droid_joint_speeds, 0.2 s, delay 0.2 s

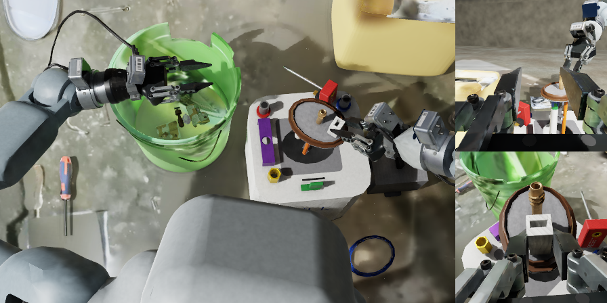R joints 40 14 -98 114 64 -9 -24, 430 -136 412, 33 71 -62, 91 -42 1, 22. L joints 38 -31 16 -82 -71 -24 64, 465 128 480, 22 -96 15, -97 -22 2, 38. Camera -5 9 1450, 32 5 -95, 16 -99 0

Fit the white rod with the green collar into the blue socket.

[-0.26, 0.21, -0.09, -0.19, -0.05, 0.28, 0.15, 1.00, 0.00, 0.00, 0.00, 0.00, 0.00, 0.00, 0.00, 0.63]
